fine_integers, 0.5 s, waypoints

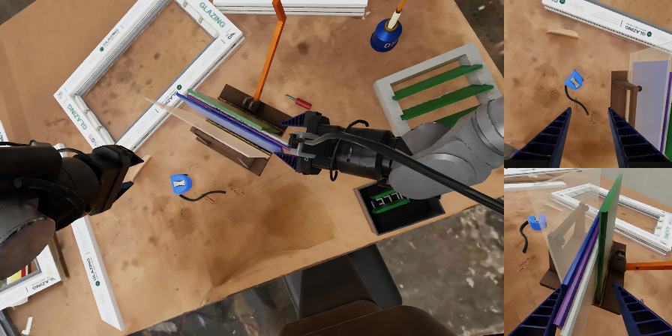R 387 -67 115, 57 71 -42, 81 -56 16, 66. L 425 223 249, 28 6 -96, 58 -80 12, 51. Camera 258 -78 692, 16 17 -97, -39 -89 -22
38700,-6711,11458,-20411,-12109,-14157,6566,42464,22340,24936,29219,9755,4408,5102

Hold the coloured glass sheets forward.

38699,-6720,11452,-20392,-12105,-14158,6446,41908,23841,25097,29195,9711,4362,5218
